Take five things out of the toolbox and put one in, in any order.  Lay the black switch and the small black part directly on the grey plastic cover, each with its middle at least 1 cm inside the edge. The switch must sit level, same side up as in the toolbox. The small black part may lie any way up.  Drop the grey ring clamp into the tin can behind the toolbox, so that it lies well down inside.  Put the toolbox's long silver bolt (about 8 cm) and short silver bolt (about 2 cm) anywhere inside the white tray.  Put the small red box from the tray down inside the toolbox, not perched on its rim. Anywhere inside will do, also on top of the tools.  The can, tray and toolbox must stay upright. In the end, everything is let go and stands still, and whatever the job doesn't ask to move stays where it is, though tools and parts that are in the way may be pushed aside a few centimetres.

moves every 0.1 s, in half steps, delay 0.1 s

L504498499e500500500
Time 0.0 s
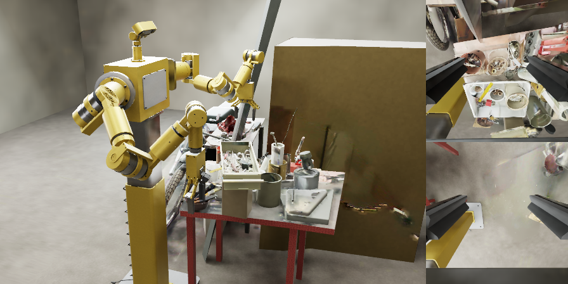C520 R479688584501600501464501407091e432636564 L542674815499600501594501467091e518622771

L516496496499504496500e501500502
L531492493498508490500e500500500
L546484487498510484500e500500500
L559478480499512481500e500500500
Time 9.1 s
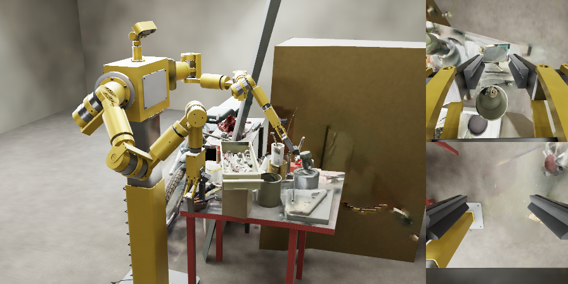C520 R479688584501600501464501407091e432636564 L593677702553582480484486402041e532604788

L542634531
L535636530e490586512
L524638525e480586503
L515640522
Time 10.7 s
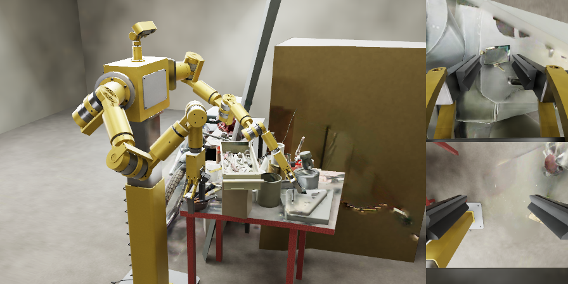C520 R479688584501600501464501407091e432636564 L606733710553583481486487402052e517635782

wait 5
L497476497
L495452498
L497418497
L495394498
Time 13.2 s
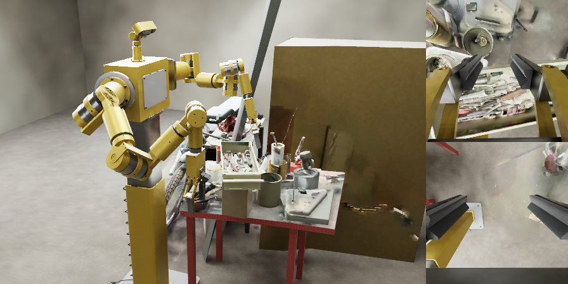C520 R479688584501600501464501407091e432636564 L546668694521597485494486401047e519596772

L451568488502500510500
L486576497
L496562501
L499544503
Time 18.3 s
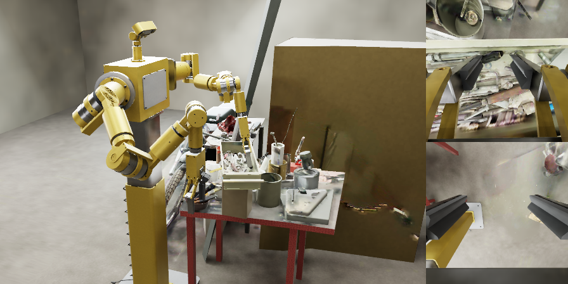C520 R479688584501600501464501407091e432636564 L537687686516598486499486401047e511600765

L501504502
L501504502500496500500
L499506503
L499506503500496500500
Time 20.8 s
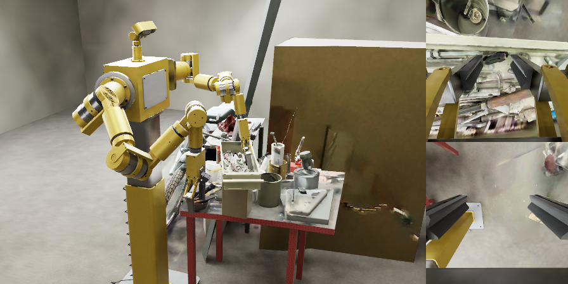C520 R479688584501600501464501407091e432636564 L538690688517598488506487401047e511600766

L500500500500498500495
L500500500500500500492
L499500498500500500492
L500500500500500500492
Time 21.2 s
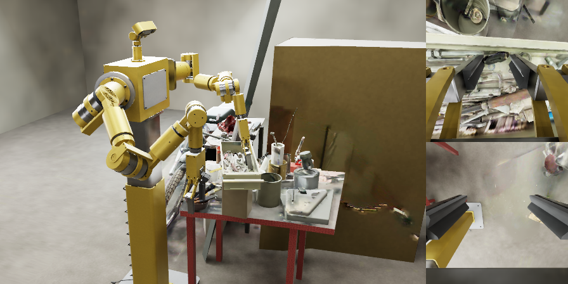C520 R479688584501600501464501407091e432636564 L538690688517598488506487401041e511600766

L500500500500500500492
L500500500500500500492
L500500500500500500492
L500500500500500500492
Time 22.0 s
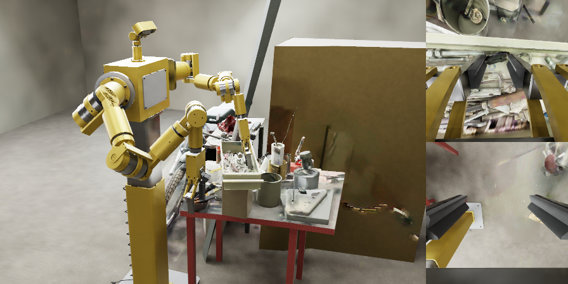C520 R479688584501600501464501407091e432636564 L538690688517598488507487401035e511599766

L496410501
L497384503
L542396504493512488500
L586422507489522476500
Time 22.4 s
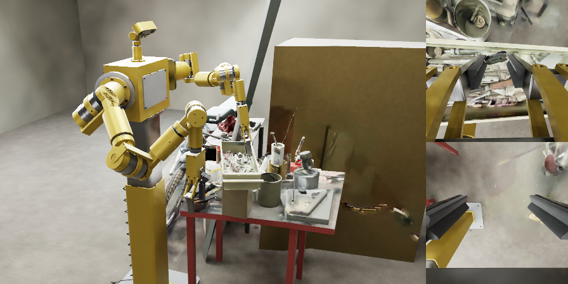C520 R479688584501600501464501407091e432636564 L538672689518598487505486401035e512591767

L621466517487524471500
L635496518484526470500
L635520524486530467500
L636528526485532465500
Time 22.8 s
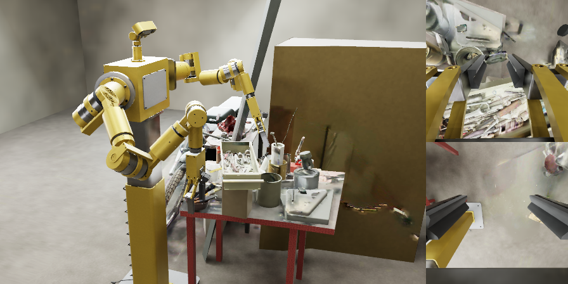C520 R479688584501600501464501407091e432636564 L561665689535589472480477405035e527590783

L622556525488524474500
L613582524492514484500e534584568
L588610518497506493500e511588530
L565628514
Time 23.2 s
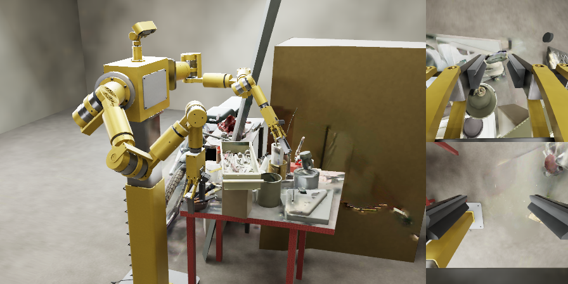C520 R479688584501600501464501407091e432636564 L586676692544579457460475412036e538603799

L550634507
L541636506
L527636505
L519636506
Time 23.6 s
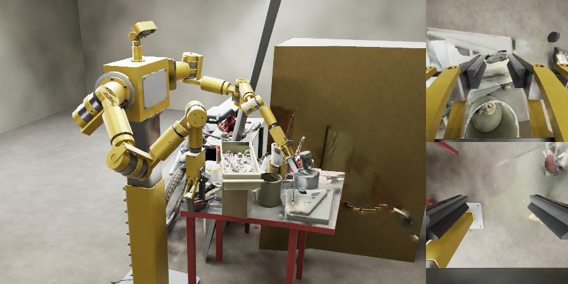C520 R479688584501600501464501407091e432636564 L597701692545579457461475412036e535618798

L508618505
L501602504e456562467
L501574502e459548470
L494558500
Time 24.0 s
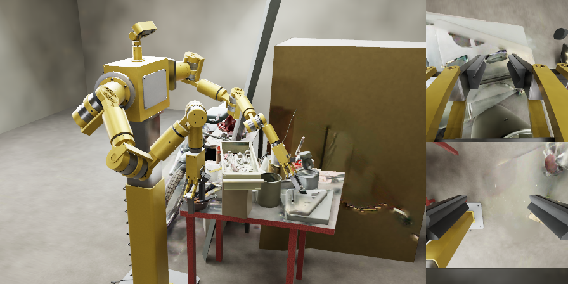C520 R479688584501600501464501407091e432636564 L601723693545579458460476412036e528630792

L496544500
L497536499
L497522499500500500514
L497506497500500500509
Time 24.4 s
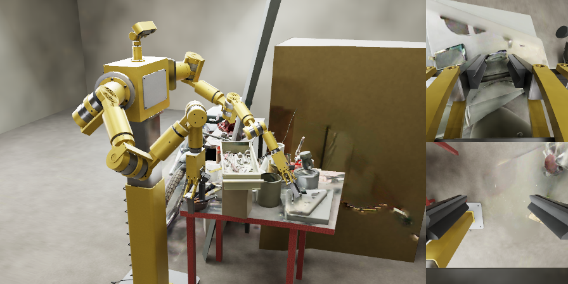C520 R479688584501600501464501407091e432636564 L600731693545579458461475412037e522635787

L497500499500500500506
hold
Le495500493
Le493500492
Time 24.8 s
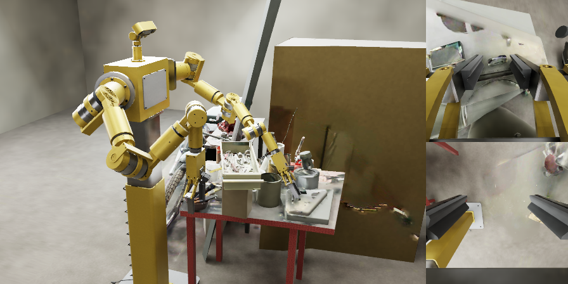C520 R479688584501600501464501407091e432636564 L600732693545579458460475412045e522635787

Le495498491
Le495498493
Le495498493
Le495498491
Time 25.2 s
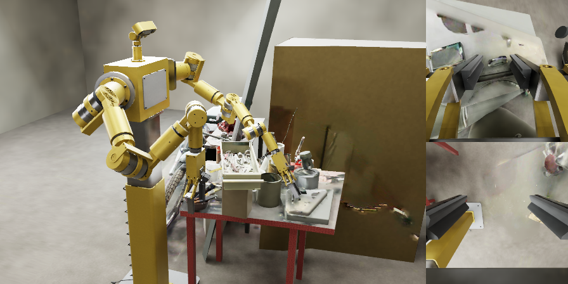C520 R479688584501600501464501407091e432636564 L600732693545579458460475412045e521636787

Le495496491
Le495496491
L500476500e518488513
L496454500e533476526
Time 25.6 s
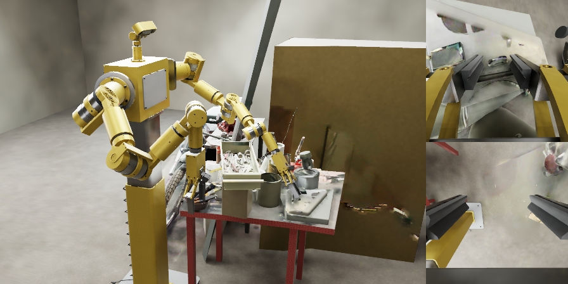C520 R479688584501600501464501407091e432636564 L599731693544579458461475412045e523635788

L496418500
L497392503
L494374500
L487370500
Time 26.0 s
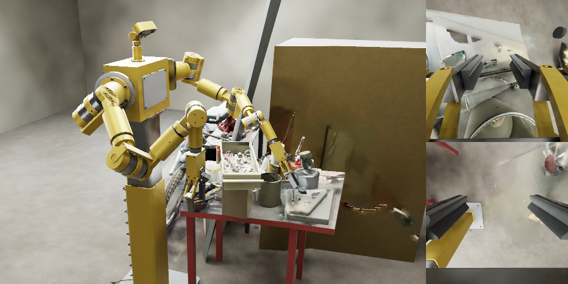C520 R479688584501600501464501407091e432636564 L596712693544580458461475411045e531625795

L478368498500500500495
L471370498500500500495
L460372496497500499492e515458512
L452376498497500499492e512462508
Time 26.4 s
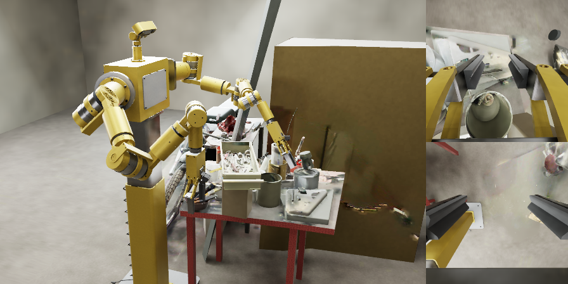C520 R479688584501600501464501407091e432636564 L591690694544580459461476411040e536615799

L430400494502510499492
L419414494506518500492
L418442497520544501492
L419462496530566501492
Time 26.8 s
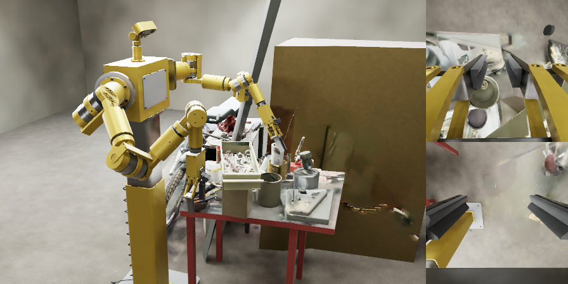C520 R479688584501600501464501407091e432636564 L573671694536584459445483418027e537605798

L416474497534570505492
L404482495534570505492
L395486494534570505493
L389490494534572505500
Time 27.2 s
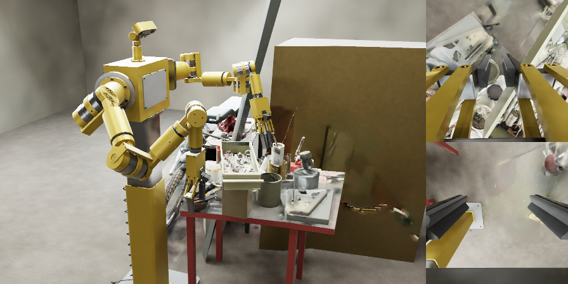C520 R479688584501600501464501407091e432636564 L557668695516593467413497450018e533595790

L395490492534572505500e406468386
L404494493536572504500e347472352
L410520489527550503500
L415540489517534500500e397512423
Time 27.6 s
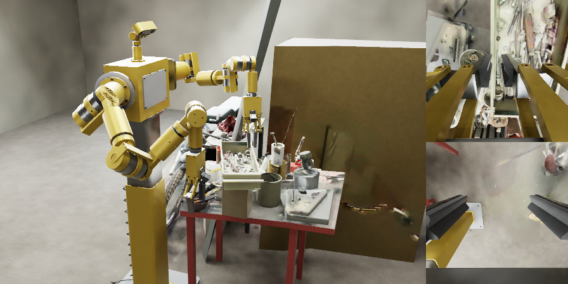C520 R479688584501600501464501407091e432636564 L537668695501599489400502503016e514590769

L449560494509516501500e475530479
L482574498e520538508
L501560504
L502544506
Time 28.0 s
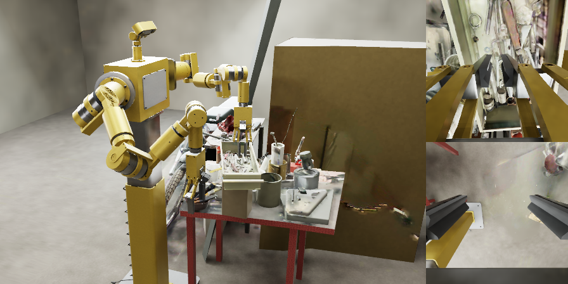C520 R479688584501600501464501407091e432636564 L529680694500600493401501510016e506594763

L501522502
L499508503
hold
hold
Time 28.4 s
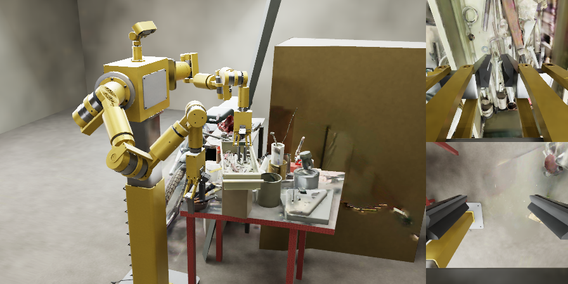C520 R479688584501600501464501407091e432636564 L529684695500600494401500510016e508596764

hold
hold
L504502492498494501500
L506504487498488501500
L504508488500492500500
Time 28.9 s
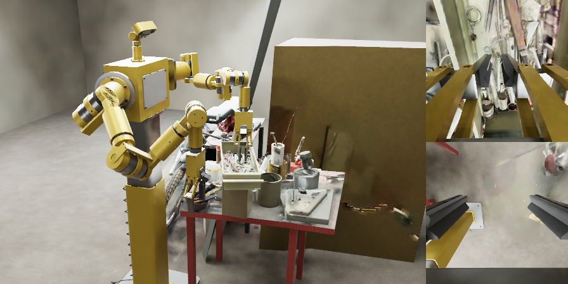C520 R479688584501600501464501407091e432636564 L531684694500600493400500507016e507596763

L496510489
L495512493
L499512498
L501510502
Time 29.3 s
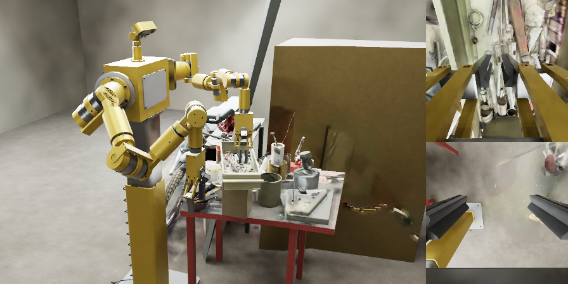C520 R479688584501600501464501407091e432636564 L531686692500600492400501505016e502597760

L501508502
L502504506
L501502508
L501500508
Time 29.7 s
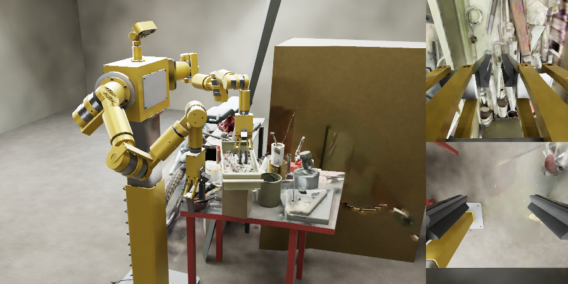C520 R479688584501600501464501407091e432636564 L530687693500600493400501505016e503598760

L502500510e556478537
L504500511e549478533
L515498518
L505498507
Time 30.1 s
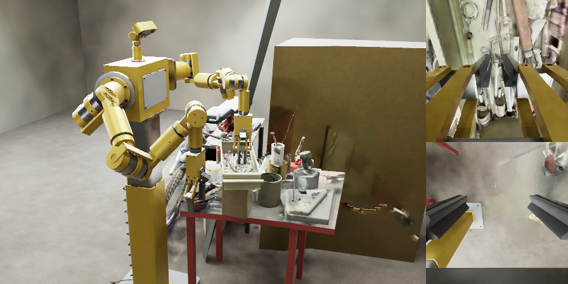C520 R479688584501600501464501407091e432636564 L530688695499600493400500505016e510596765

L503498503
hold
hold
hold
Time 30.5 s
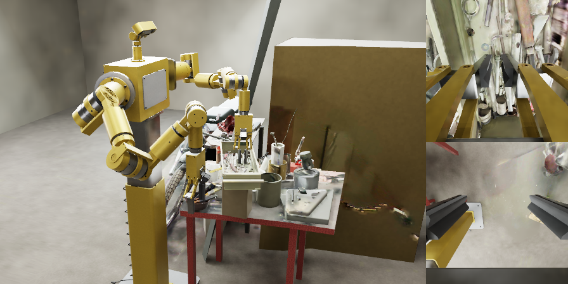C520 R479688584501600501464501407091e432636564 L530688695500600493400500505016e511595766

hold
L500502500
L500504500
L500504500
L502506499
L502506499
L500506500
L500506500
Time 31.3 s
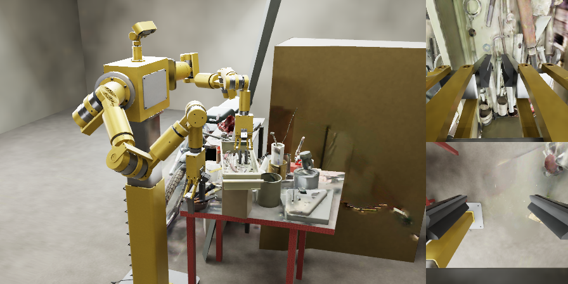C520 R479688584501600501464501407091e432636564 L531689695500600493400500505016e511596766

L500506500
L501506502
L501506502
L502504499
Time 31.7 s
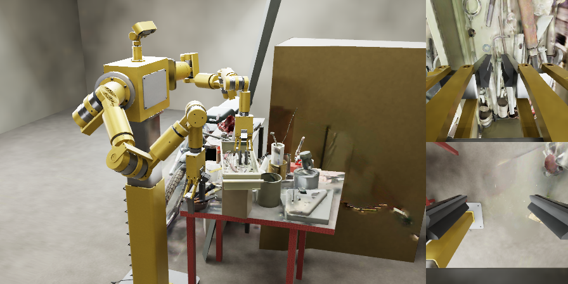C520 R479688584501600501464501407091e432636564 L531689695500600493400500505016e511596766

hold
hold
hold
hold
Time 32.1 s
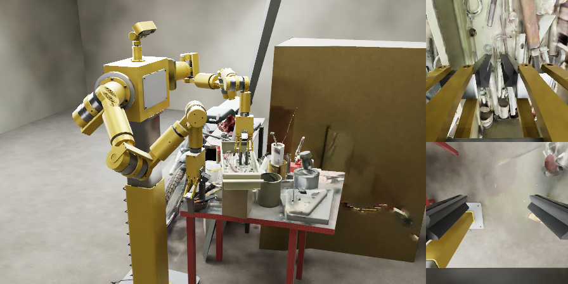C520 R479688584501600501464501407091e432636564 L531690695500600493400500505016e511596766

L500502500500500500484
L500502500500500500484
L501500502500500500493
L500500500500500500495
